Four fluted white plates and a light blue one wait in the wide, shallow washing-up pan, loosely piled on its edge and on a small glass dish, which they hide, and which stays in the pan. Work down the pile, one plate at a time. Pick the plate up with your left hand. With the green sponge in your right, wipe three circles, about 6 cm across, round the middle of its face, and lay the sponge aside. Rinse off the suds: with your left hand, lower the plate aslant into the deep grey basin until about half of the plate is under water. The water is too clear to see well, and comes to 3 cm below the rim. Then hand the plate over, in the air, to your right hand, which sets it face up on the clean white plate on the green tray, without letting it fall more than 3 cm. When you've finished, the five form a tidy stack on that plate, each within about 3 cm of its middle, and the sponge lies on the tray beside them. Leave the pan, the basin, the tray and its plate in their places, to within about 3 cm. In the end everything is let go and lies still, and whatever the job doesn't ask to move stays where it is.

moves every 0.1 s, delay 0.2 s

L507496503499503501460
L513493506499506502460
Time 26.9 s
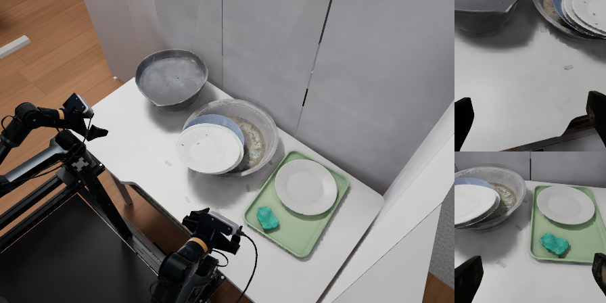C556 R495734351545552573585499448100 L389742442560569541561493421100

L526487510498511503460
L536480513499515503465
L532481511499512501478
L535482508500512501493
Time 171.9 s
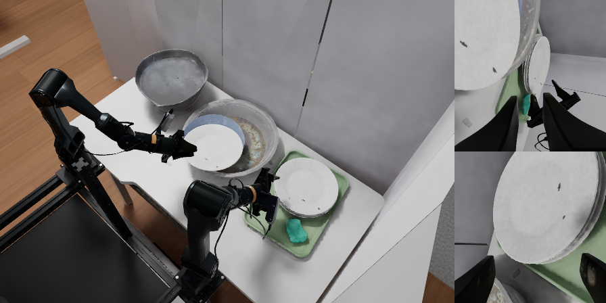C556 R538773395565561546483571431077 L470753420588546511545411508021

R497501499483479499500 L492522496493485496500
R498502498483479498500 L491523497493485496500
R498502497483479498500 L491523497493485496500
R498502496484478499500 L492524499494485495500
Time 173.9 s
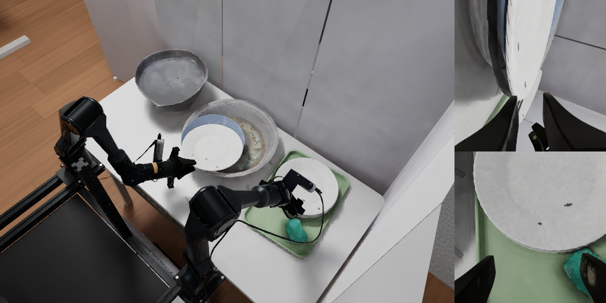C556 R544773385523590538579506439077 L468771418586535537521410538021

R497506489492486503500
R497506491493488503500
R495505494495493503500
R494504496497496503500
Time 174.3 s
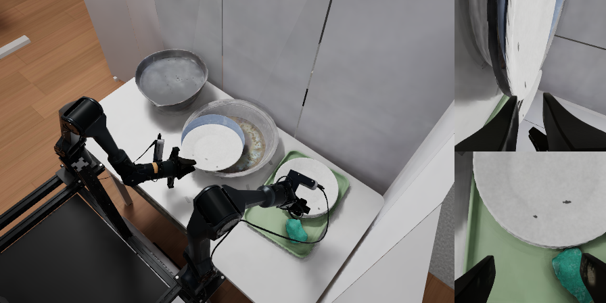C556 R545774383518592534587501451077 L468771418586535537521410538021

R494504497498498503500
R494504498499499503500
R494504498499499504500
R495503498499499503500
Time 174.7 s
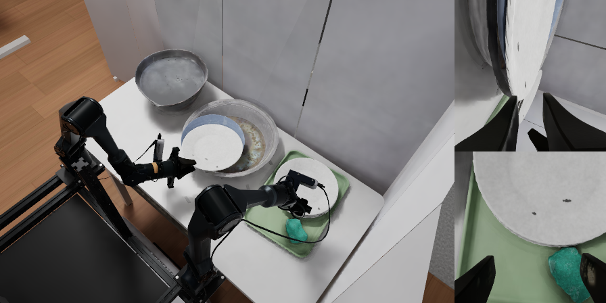C556 R546774382517593532589500454077 L468771418586535537521410537021

R496502498
hold
hold
R502501495497493500500 L500501501
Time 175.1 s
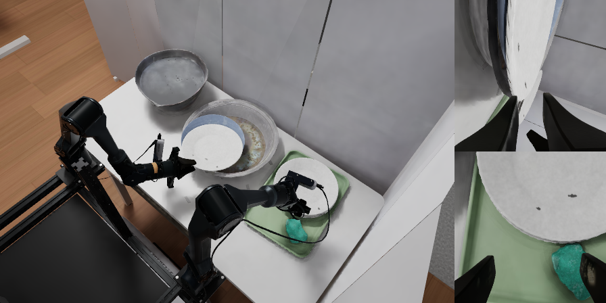C556 R544775381514594532590501456077 L468771418586535537521410537021

R504502491493486500500
R507503487491480499500
R508503486490478498500
R508503485489477498500
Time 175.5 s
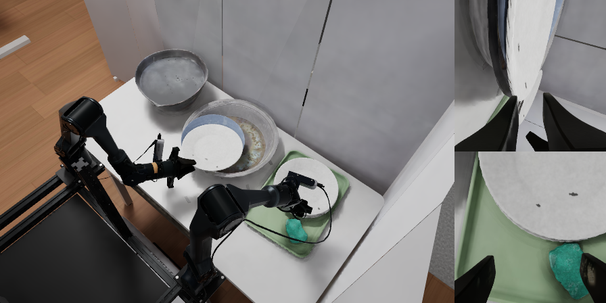C556 R545775380511595529593500463077 L468771418586535537521410537021

R508503485489477499500
R508504484489477499500
R507504484489477499500
R508505483490477499500
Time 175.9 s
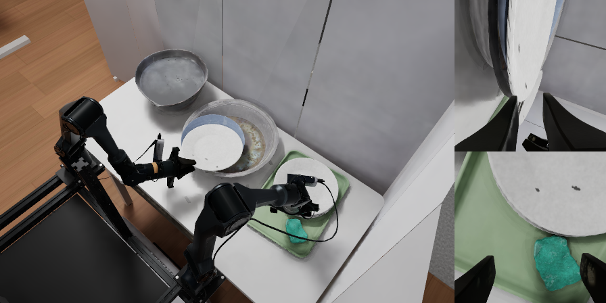C556 R548776375506598521599497488077 L468771418586536537521410537021

R508505484490477499500
R508507484489477500500
R509508484489477500500
R509512485490478500500
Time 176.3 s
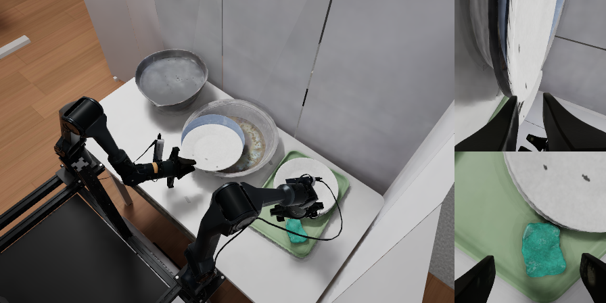C556 R551778370502599510598496518077 L468771418586536537521410537021

R508514486492481500500
R505512490494486500500
R503511494496492500500
R503510498498497499500
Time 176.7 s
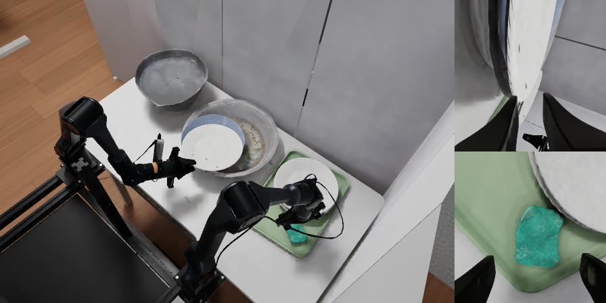C556 R553782366500600502593499537077 L468771418586536537521410537021

R503510500
R502510501
R501510500
R500511500
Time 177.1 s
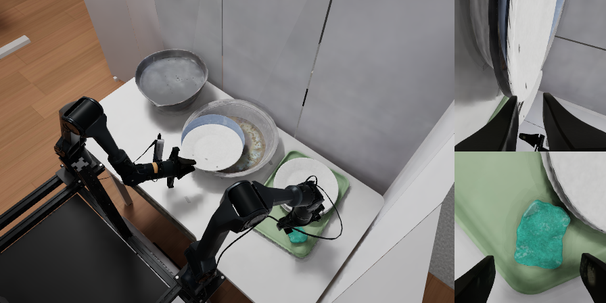C556 R554785365500600500591501541077 L468771418586536537521410537021

R499511499
R499508499
R498505499
R498503499
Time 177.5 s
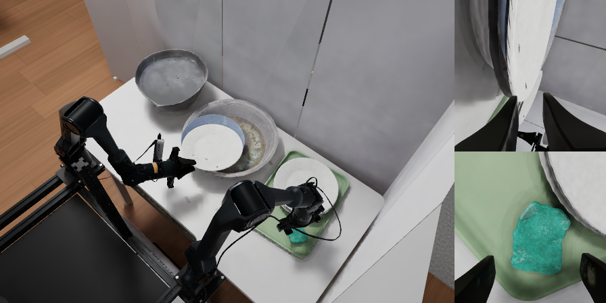C556 R554788365500600500591500541077 L468771418586535537521410537021

R499503499
R499502500
R499502500
R499502500
hold
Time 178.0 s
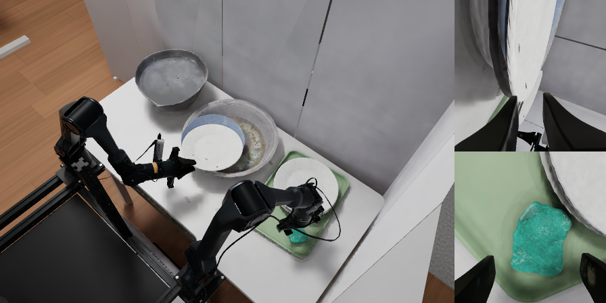C556 R554788365500600500591500541077 L468771418586535537521410537021

hold
hold
hold
R500501501500503500500 L499504500500500501500
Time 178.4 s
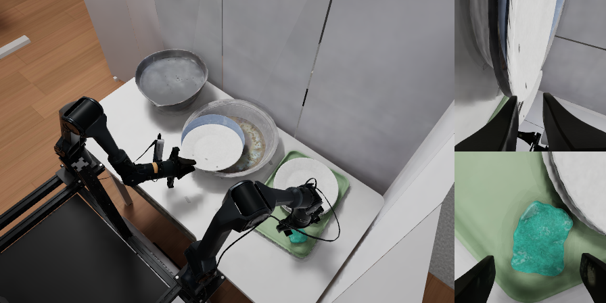C556 R554789364500600500591500541077 L468771418586535537521410537021

R500503502500506500500 L499508500
R501504503500510500500 L498512500
R501505505501512500500 L498513500
R501506505501511500500 L500510502
R502507504501508500500 L503506505
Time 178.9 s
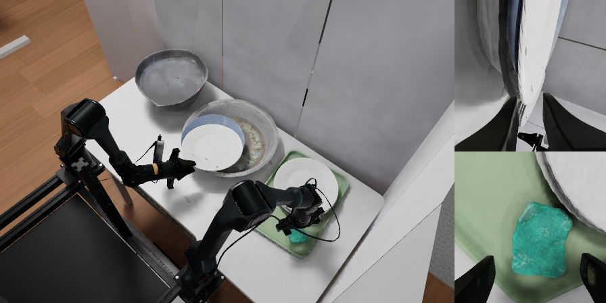C556 R554790365500600499594500535077 L468774419586536537522410537021

R502510503501505500500 L505503507
R501512503 L505501507
R501511503 L505500506
R500507502 L504500503
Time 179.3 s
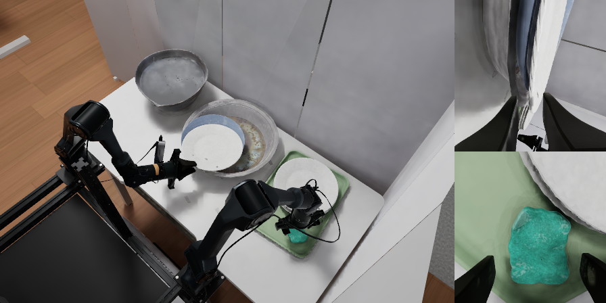C556 R554793365500600499596500527077 L468776420585536537522410537021

R500506502 L503500503
R500507502 L504500503
R500508502 L504500504
R499509502 L505501504
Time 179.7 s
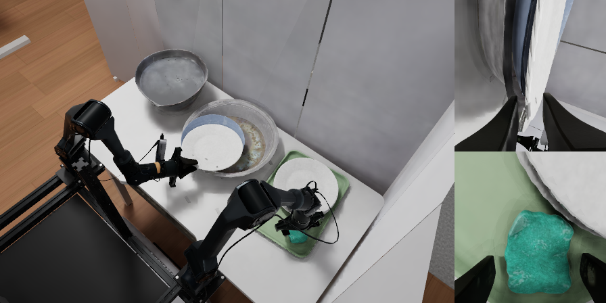C556 R555796365500600499596500527077 L469776422586536537522410537021

R499506502 L504501502
R499503502 L503500500
R500500502 L502500499
R500500502500500500463 L502500499499500501479
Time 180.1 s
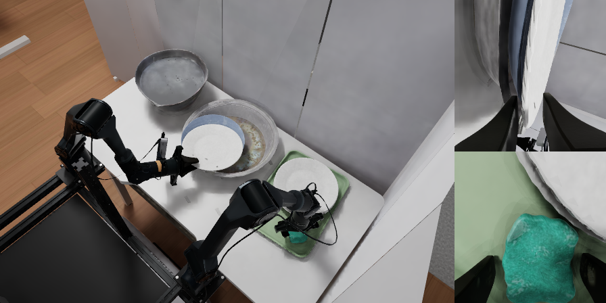C556 R555798365500600499596500527077 L470776424586536537522410536021

R500500502500500500463 L502500499499500501479
R500499501500500500477 L502499499499500500493
R500499501500500500483 L502499499
R500500501500500500484 L502499499
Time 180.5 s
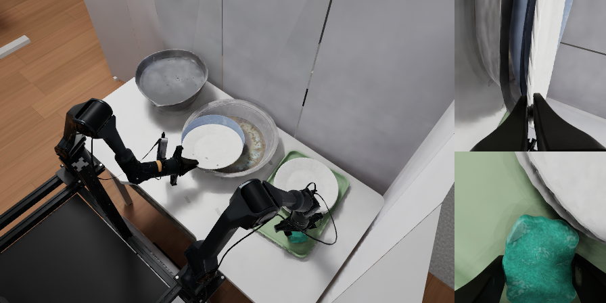C556 R554798365500600499596500527057 L470777424585536537522410537005

R500499500500500500484 L502499499
R500499500
hold
hold
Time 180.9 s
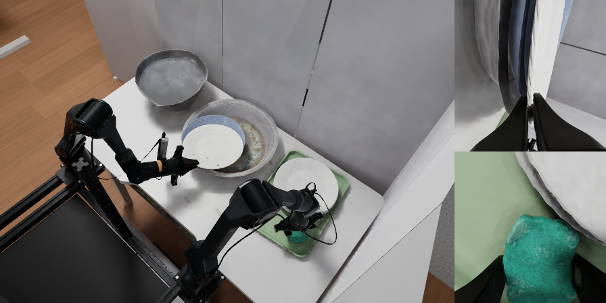C556 R554798366500600499596500527057 L471777424585536537522410537005

hold
R500492497 L500490499
R499485495 L500480500
R499471495 L499466501
R498459496 L499453502
R494454498501498500490 L501459501504500498496
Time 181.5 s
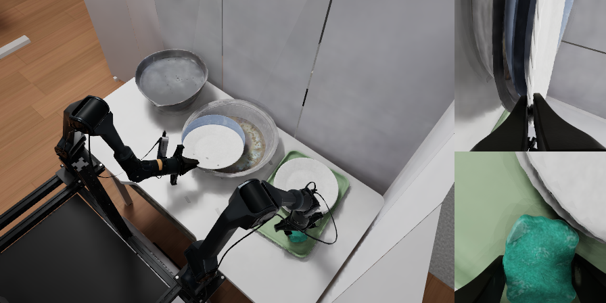C556 R554796366500600499596500527057 L471774423585539535524411539005

R491452499502496500490 L502470498504502498496
R488454500502495500490 L503480494504504499496
R483457502503492500490 L505486487505508499496
R479459504503490500490 L507489482507510498496
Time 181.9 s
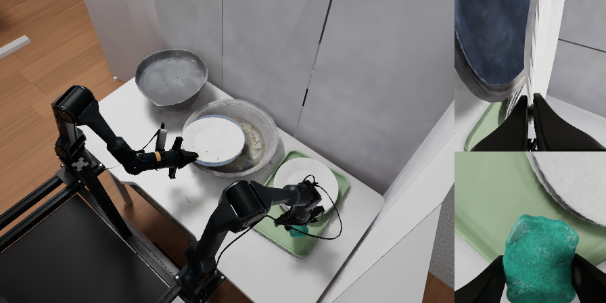C556 R552783365500600500596499528057 L471763423585538535525411537005

R475459506504489500490 L509491479508513497496
R481472504503492500490 L507491483507510497496
R477477507503491500490 L508495482507511497496
R471479510503489501490 L508499479507512497496
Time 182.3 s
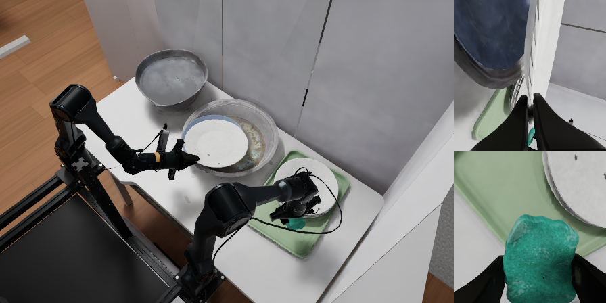C556 R547770367501600504593497536057 L472762418588538528529409531005

R464476514504487501490 L509502475508515497496
R473483510503491501490 L507500481506511497496
R472488512503491501490 L507500481506511497496
R468490516504490501490 L507501479506512497496
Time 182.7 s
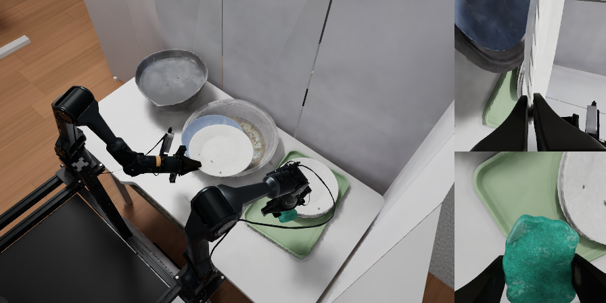C556 R539763371501600508589496546057 L474763412592536518532408521005

R462490521505487501490 L508502475507514497496
R472492515504491501490 L507499481505510497496
R472495515504491501490 L507499481505510496496
R469496518504490501490 L508500479505512496496
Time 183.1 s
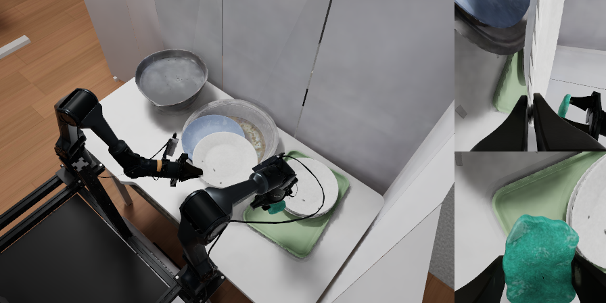C556 R530760377500599512583494555057 L476765406593536508535407511005

R464497523505488501490 L509502475506514496496
R473497517504492501490 L508498482505511496496
R476498517504493500490 L507498483504510495496
R477499518505493500490 L507498484504510495496
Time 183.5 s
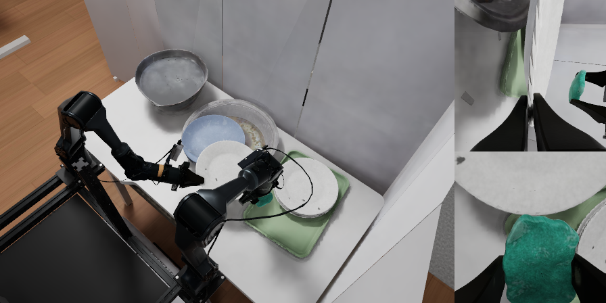C556 R520759382496599515576493564057 L477768399593536497536407501005

R476499518505493500490 L507499484504510496496
R479499516505494500490 L507496485503508495496
R484498512504496500490 L507495488502506495496
R487499510503497499490 L506496491502505496496
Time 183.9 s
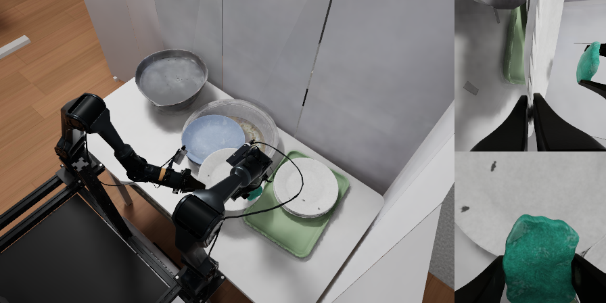C556 R512759388494598518570492571057 L478770394592536488536407493005

R489499508503497499490 L505495492502505496496
R491499507503498500490 L505495493501504496496
R492498506503498500490 L505495494501504496496
R492498506503498500490 L504495494501503496496
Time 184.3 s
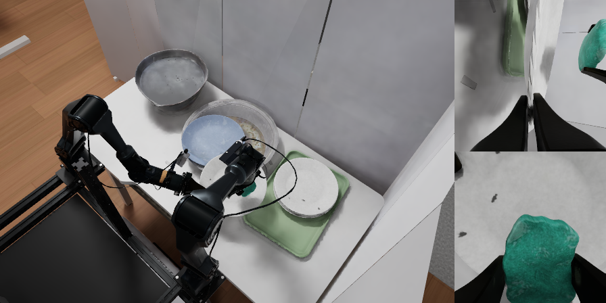C556 R508760391493598519567490574057 L479771391592536483535407489005

R492498506503498500490 L504495494501503496496
R492498506503498500490 L504495494501503496496
R495498504 L504494496500502496496
R497498503 L504493497500502496496
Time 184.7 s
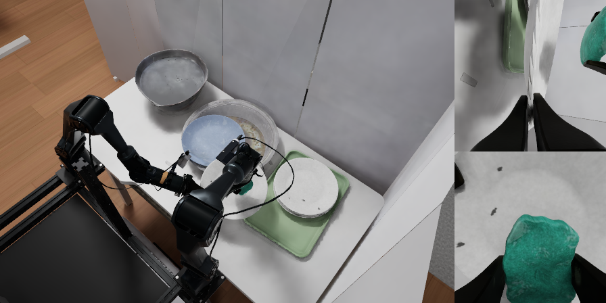C556 R505760393492598520565489575057 L479772389591536481534407486005

R499498502 L504493498500501496496
R499498501 L504493499499500496496
L504493499499500496496
L503493499499500496496
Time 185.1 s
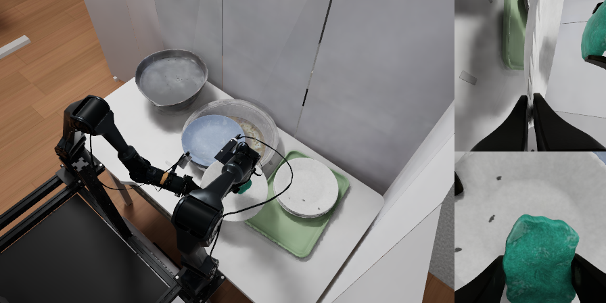C556 R504760393492597521564489576057 L479772389591536479534407485005

L503493499499500497496
L502495500
L501498500
hold
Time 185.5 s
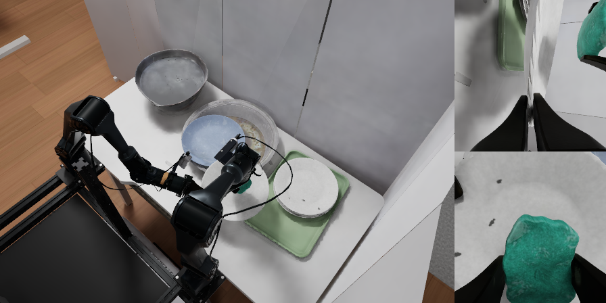C556 R504759394492597522565488575057 L480771388592534479531406485005

hold
hold
hold
R501508496499500499490
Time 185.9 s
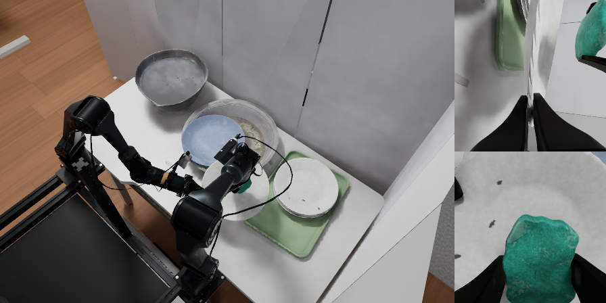C556 R504759394492597522565488575057 L480770388592533479531406486005

R502516493
R502523489499499499490
R504524488499498498490
R504520490
R504517492
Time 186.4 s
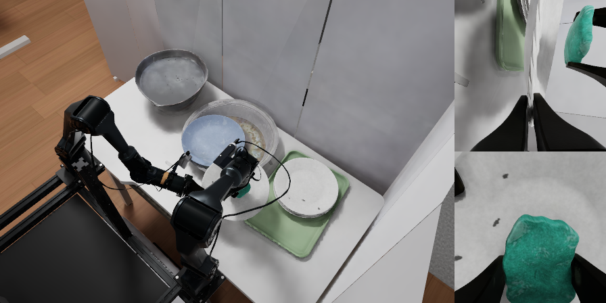C556 R504764391493597521564488576057 L480770388592533479531406486005

R503515494499499499490
R503514494
R503512495
R503513495
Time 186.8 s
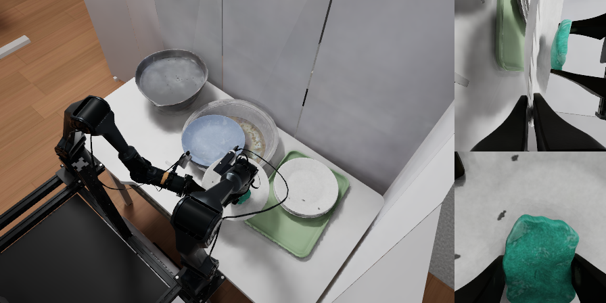C556 R504769389494597522563487577057 L480770388592533479531406486005

R502513496
R502513497
R502513497
R502510497
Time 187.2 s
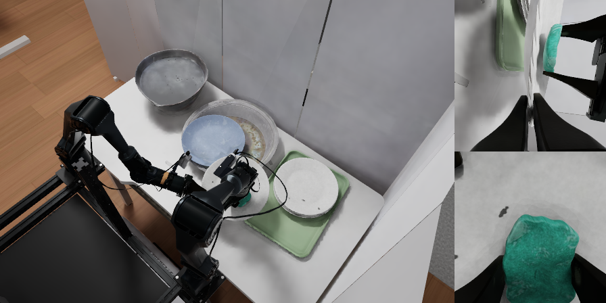C556 R504772388495597522562486577057 L480770388592533479531406486005

R501507497
R501506497
R501506497
R501506497
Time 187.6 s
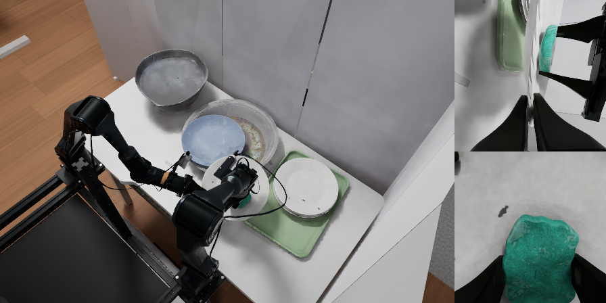C556 R504773388495597522562486577057 L480770388592533479531406486005

R501505497
R501505497
R501503498
R501502498 L500498500
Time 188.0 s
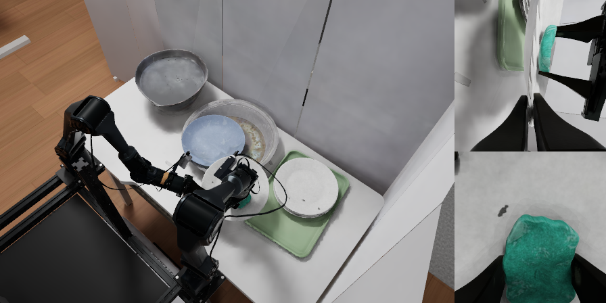C556 R504774387494597522563487577057 L480771388592534479531406486005

R500501499 L501497500
R500501499 L501497500
R511500507 L501497500
R521498514 L501498501
R522494526 L501497500
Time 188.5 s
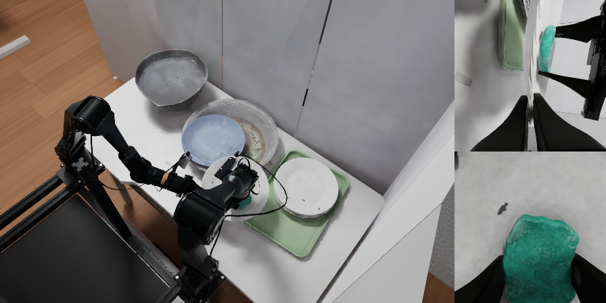C556 R505775387494598521563488577057 L480771388591534479532406485005

R517490535 L501495499
R503489538 L500495496
R490488538 L500495495
R476489528 L499496495
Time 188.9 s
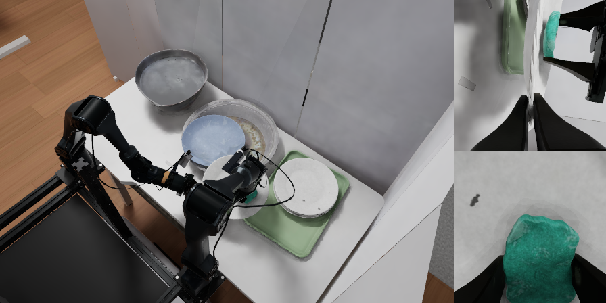C556 R510775394492598519563490577057 L480772390592535481533407486005

R466490519 L499496495
R463494503 L500497496
R462495492 L502495498
R472499479 L502495499
